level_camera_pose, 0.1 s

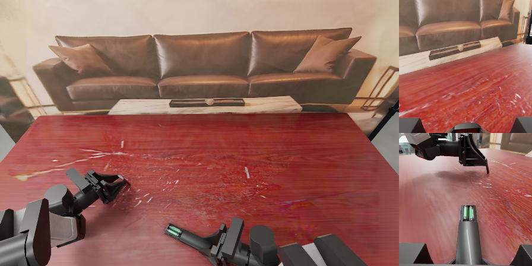R 17 695 240, -88 25 41, 42 0 91, 33. L -282 658 448, 63 0 78, 78 4 -63, 32. Camera 703, 0 69 73, 100 0 0
R504674310412525541542500591033 L429664362563500578578504437032

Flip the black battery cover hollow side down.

R505677308413529540543504590020 L431665360565501576576502435021
